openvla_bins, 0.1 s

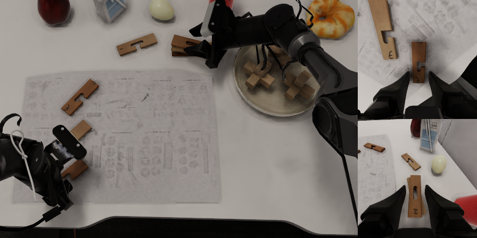R 32 -173 945, -77 2 64, 27 -89 36, 43. L -248 134 850, 0 37 93, 69 67 -27, 42. Camera 859, 1 -37 -93

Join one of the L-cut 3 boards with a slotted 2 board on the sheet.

128 128 128 128 128 128 42 128 128 128 128 128 128 39
